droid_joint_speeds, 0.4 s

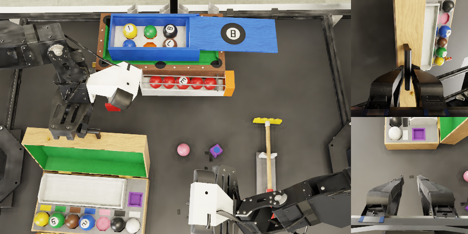R joints 22 4 27 -36 29 54, -110 -27 133, 6 64 -77, 100 -9 0, 21. L joints 20 -6 21 -19 86 28, 37 180 180, -37 3 -93, -93 7 37, 8. Camera -144 -2 782, 33 0 -95, -1 -100 -1

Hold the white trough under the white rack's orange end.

[0.00, 0.00, 0.00, 0.00, 0.00, 0.00, 0.80, 0.00, 0.00, -0.02, 0.01, 0.02, -0.01, 0.69]
